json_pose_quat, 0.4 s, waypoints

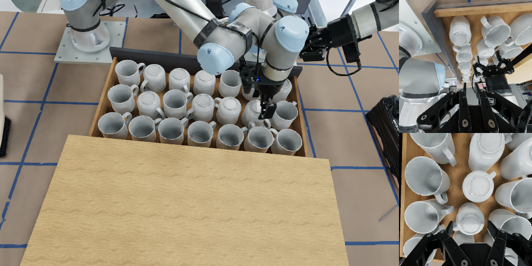R 381 267 98, 0 0 -100, -100 -9 0, 87. L 288 335 253, -5 -76 -65, 99 -11 5, 26. Camera 878 14 795, -49 7 -87, 2 100 7
{"right": {"position": [0.381, 0.267, 0.098], "rotation": [0.001, -0.739, 0.674, 0.001], "gripper": 0.087}, "left": {"position": [0.288, 0.335, 0.253], "rotation": [0.298, 0.685, 0.595, -0.297], "gripper": 0.026}}

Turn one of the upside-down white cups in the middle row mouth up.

{"right": {"position": [0.379, 0.266, 0.071], "rotation": [-0.001, -0.738, 0.675, 0.001], "gripper": 0.088}, "left": {"position": [0.294, 0.333, 0.253], "rotation": [0.363, 0.646, 0.562, -0.367]}}
